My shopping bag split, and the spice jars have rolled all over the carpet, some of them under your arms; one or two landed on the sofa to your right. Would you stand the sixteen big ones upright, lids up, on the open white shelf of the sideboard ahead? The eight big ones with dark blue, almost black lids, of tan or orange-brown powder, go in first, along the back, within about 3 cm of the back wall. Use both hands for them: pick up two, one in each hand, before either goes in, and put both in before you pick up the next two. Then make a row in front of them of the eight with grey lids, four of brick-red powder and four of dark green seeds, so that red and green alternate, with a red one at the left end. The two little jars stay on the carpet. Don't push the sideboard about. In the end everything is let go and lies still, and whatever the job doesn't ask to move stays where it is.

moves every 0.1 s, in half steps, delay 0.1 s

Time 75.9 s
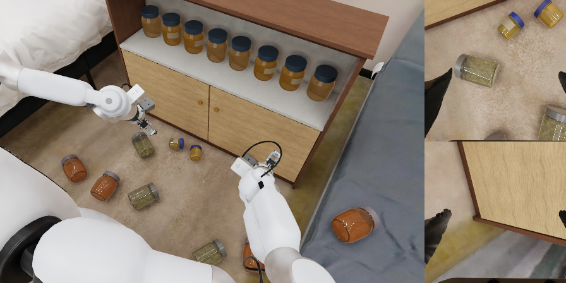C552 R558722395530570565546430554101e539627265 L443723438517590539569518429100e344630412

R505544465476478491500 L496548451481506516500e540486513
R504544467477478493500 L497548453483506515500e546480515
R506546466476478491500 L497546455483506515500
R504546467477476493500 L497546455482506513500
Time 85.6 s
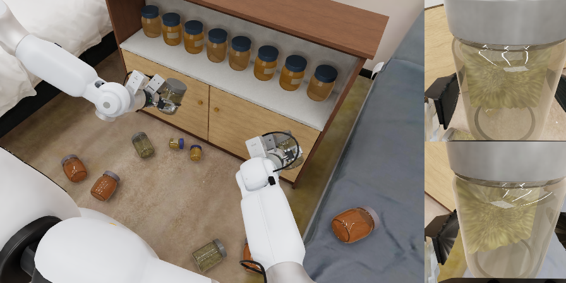C552 R571689395552553567577436490080e537626256 L472683449550556566575510435079e359596417

R500444535530518512490 L531426552519496477490e489518502
R499446533530518512490e503504517 L529432548517496478490
R500446535533516513490e504502519 L525446538514498480490
R502440538533514513490 L523452535513498483490
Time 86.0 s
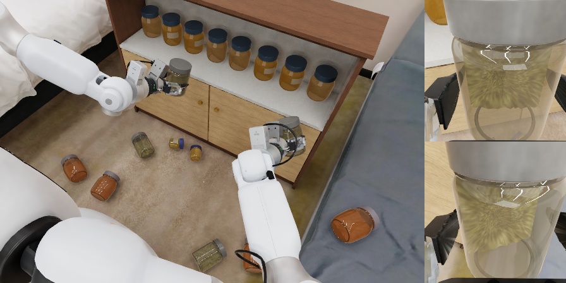C552 R572678401558542570579449466080e537628259 L478669458556539573577506437079e358598418

R506436538533514513490 L526464536512498486490
R505438536533514513490 L531472540511500484490
R510452541533512513490 L535484547511500484490e516536504
R517462548534512515490 L535494551512498486490e523544503
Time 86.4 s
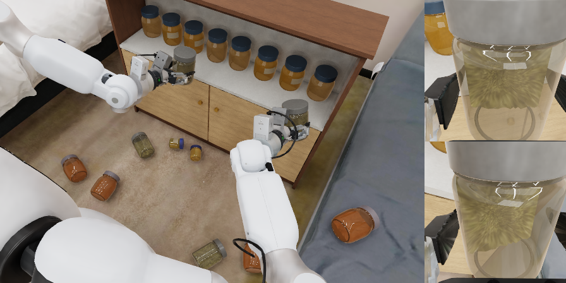C552 R575665408562530573578466447080e537632264 L484663466560526576578504437079e361601418

R528480551533512516490 L537504550509498488490
R533490555534510515490 L538506547507498489490
R536504556532508514490 L537506550507498491490
R538512556526506512490 L537508550505500492490
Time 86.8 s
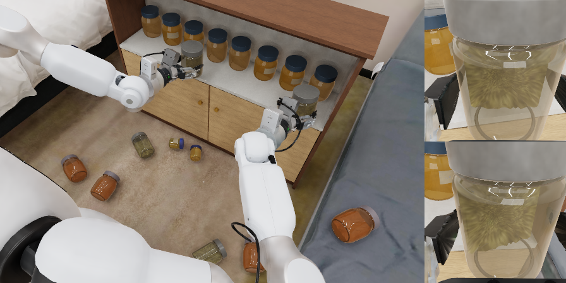C552 R583660417565518573576488436080e536638272 L491664476561517577578501438079e366608418

R538516556518504510490 L533506548e527534498
R539514554514504508490 L528506544e524532497
R523504538509502504490 L518502526
R517502532 L513502518
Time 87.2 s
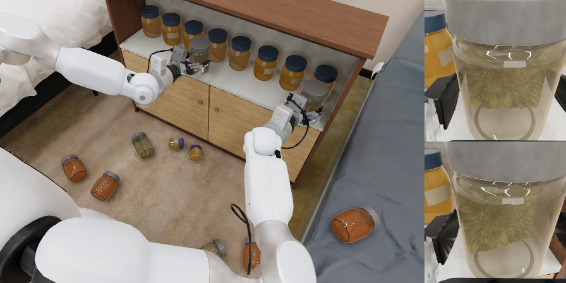C552 R591664425567515573574498433080e534643281 L497665483561515578578500438079e371613418

R519502533 L514504515
R514500524 L509502511
R506500518 L508502509
R506502518 L510506508
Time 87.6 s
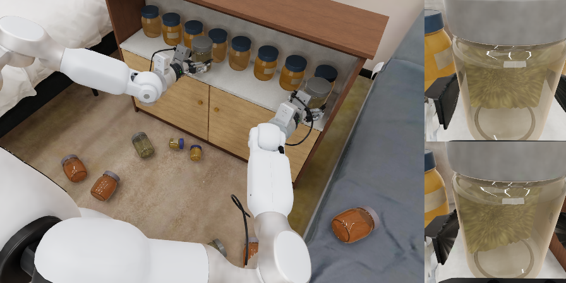C552 R594664430567515573574498433080e534644285 L499666486561515578578500438079e373614418

R507506516 L510510508
R506508515 L508512509
R500504512 L504506507
R498506508 L503504505
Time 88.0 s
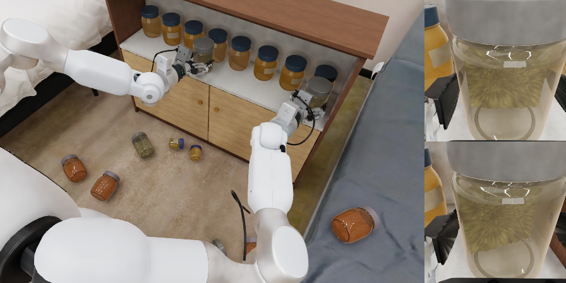C552 R596666431567515573574498433080e533645288 L500668487561515578578501438079e375616417

R499506510 L505506504
R500508507 L507508503
R498510508 L504508502
R497512507 L503508501
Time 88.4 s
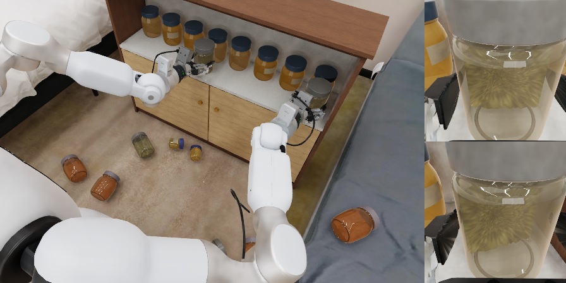C552 R597668432567514573574498433080e533645289 L500670488561515578578500438079e376617417

R497512507 L503506501
R496508505
R495504503
R495502503
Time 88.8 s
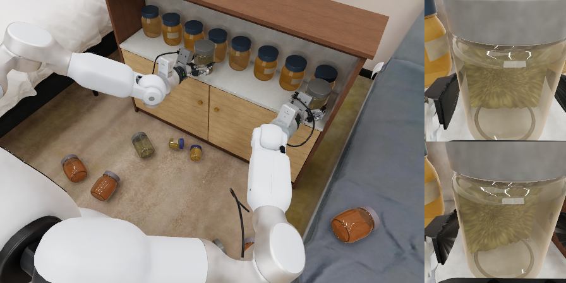C552 R597669433567514573574499433080e532646289 L500671488561515578579500438079e376617417

R495502503
R495500503
hold
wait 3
R500500500500500500514 L500500500500500500514
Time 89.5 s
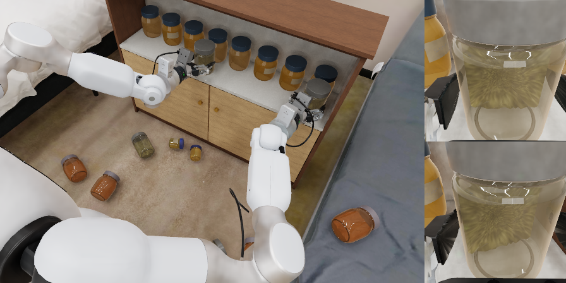C552 R596669433566514573574499433080e532646289 L501671488561515578579500438079e376617417

R500500500500500500510 L500500500500500500511
R500502500500500500507 L500502500500500500508
R502506499 L499506498
R502506499 L497508499
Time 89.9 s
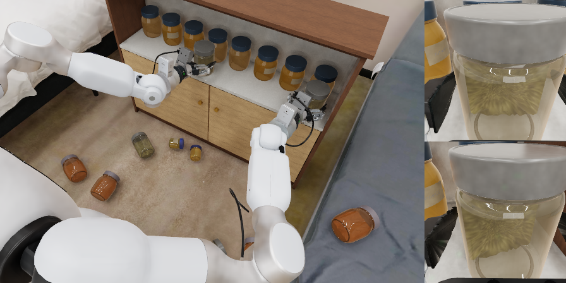C552 R596668433566513574574499433089e532646289 L501670488561514578578500438089e376617417

R501506497 L497506499
R499504498 L497504499
R490502487 L487500487
R478498476 L475496470
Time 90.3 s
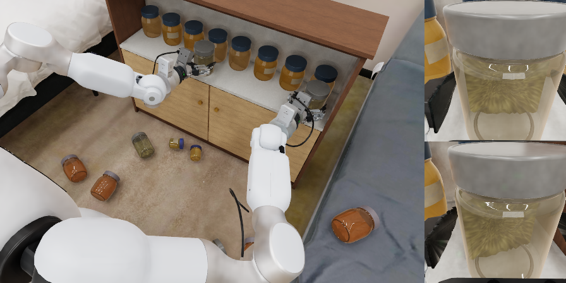C552 R595668433567513574574499433089e532646288 L500671487561514578579500438089e375617417

R468496461 L466492455
R462494453 L461488446
R460498449 L457494444
R461500446 L456498445e449500500
